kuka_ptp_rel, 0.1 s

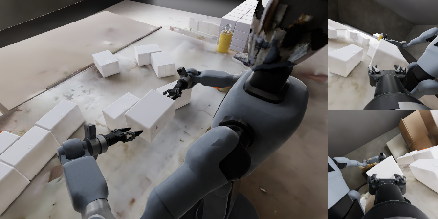R joints -48 44 0 87 57 -24 -72, 409 -78 249, 0 100 -2, 85 -1 -52, 84. L joints 27 -24 23 -86 -56 20 76, 406 148 243, -12 -92 -37, -92 -4 40, 82. Camera -26 521 948, 41 -57 -72, -81 -59 1

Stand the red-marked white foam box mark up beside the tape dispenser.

R: PTP_REL {A1 -3.38, A2 -1.70, A3 1.75, A4 1.56, A5 3.04, A6 -0.12, A7 1.11}
R: GRIP(81.2)
L: PTP_REL {A1 0.40, A2 -0.74, A3 0.19, A4 -0.35, A5 -1.37, A6 1.51, A7 -0.44}
L: GRIP(81.4)
